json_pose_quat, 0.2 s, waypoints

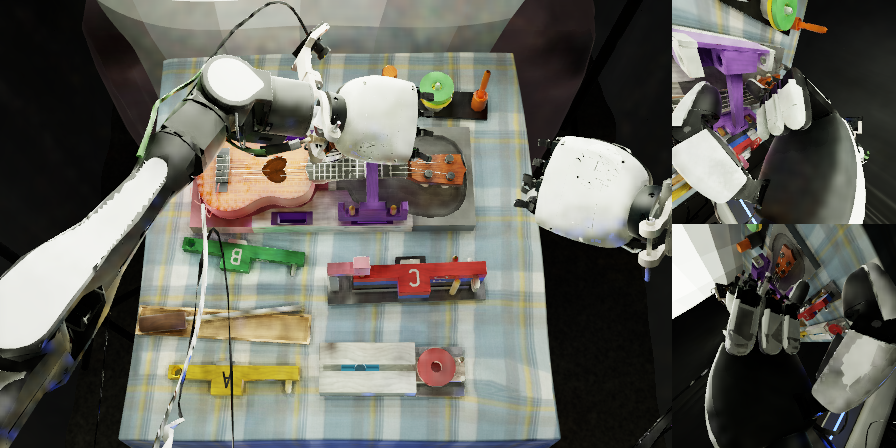R 434 -246 152, 0 0 -100, -50 -87 0, 42, tips 41 108 71, 45 45 84, 26 79 3, 39 82 -12, 57 74 -22. L 548 -22 65, 1 0 -100, 2 -100 0, 34, tips 23 -102 81, 24 -46 86, 19 -76 14, 35 -76 4, 52 -75 -7. Camera 151 -9 869, 34 3 -94, 1 -100 -3
{"right": {"position": [0.434, -0.246, 0.152], "rotation": [0.001, 0.966, -0.259, 0.001], "gripper": 0.042, "thumb": [0.041, 0.108, 0.071], "index": [0.045, 0.045, 0.084], "middle": [0.026, 0.079, 0.003], "ring": [0.039, 0.082, -0.012], "little": [0.057, 0.074, -0.022]}, "left": {"position": [0.548, -0.022, 0.065], "rotation": [0.000, 1.000, 0.010, 0.003], "gripper": 0.034, "thumb": [0.023, -0.102, 0.081], "index": [0.024, -0.046, 0.086], "middle": [0.019, -0.076, 0.014], "ring": [0.035, -0.076, 0.004], "little": [0.052, -0.075, -0.007]}}

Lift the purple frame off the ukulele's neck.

{"right": {"rotation": [0.001, 0.966, -0.259, 0.000], "gripper": 0.048, "index": [0.045, 0.045, 0.083]}, "left": {"position": [0.547, -0.024, 0.059], "rotation": [0.002, 1.000, 0.009, 0.001], "gripper": 0.029}}
